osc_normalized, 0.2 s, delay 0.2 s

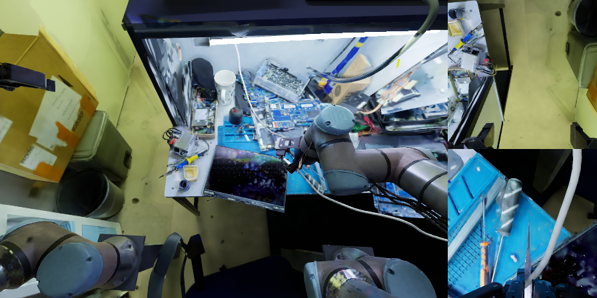R 338 -221 69, 1 0 -100, -69 72 -1, 9. L 366 448 433, 49 -2 -87, 2 100 -1, 88. Camera 81 14 748, 42 4 -90, 5 -100 -2

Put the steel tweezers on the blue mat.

[0.081, -0.215, -0.072, 0.009, 0.003, -0.359, 0.99, 0.000, 0.000, 0.000, 0.000, 0.000, 0.000, -1.00]
